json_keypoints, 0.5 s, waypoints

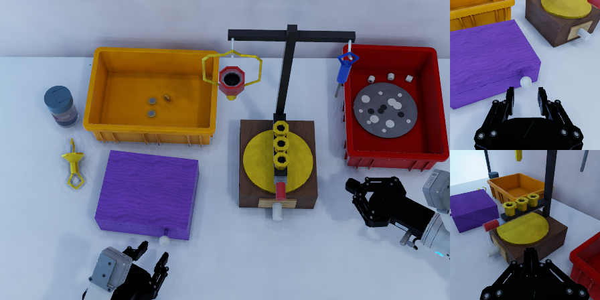R 502 -102 118, 56 81 -18, 83 -56 1, 0. L 390 222 65, 81 -42 -42, -46 -89 0, 34. Camera 97 94 1056, 44 1 -90, 3 -100 0
{"right": {"points": [435.5, -199.6, 140.0, 493.9, -96.6, 118.4, 510.4, -107.8, 118.5]}, "left": {"points": [293.2, 271.9, 114.9, 377.7, 197.9, 64.8, 402.4, 245.5, 65.0]}}

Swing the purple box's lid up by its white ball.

{"left": {"points": [316.0, 259.4, 103.1, 400.3, 185.1, 52.9, 425.3, 233.2, 53.1]}}
